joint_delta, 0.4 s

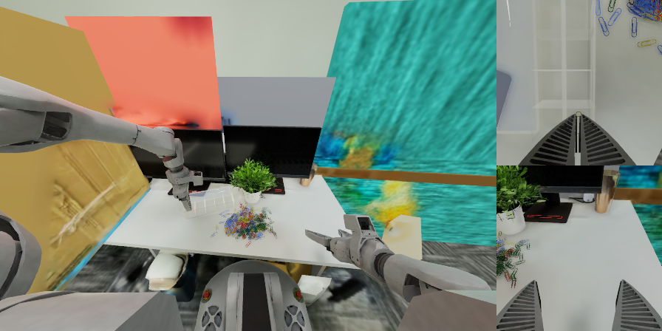R joints -119 0 16 -174 8 -77 9, 198 -264 106, 74 3 -67, 2 -100 -2, 119. L joints -43 49 139 -94 -47 42 -47, 368 325 46, 0 0 -100, -96 -28 0, 4. Base. Camera -122 29 603, 85 -1 -52, 0 -100 0

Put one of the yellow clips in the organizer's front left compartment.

L500500499500498499501499 B500500500
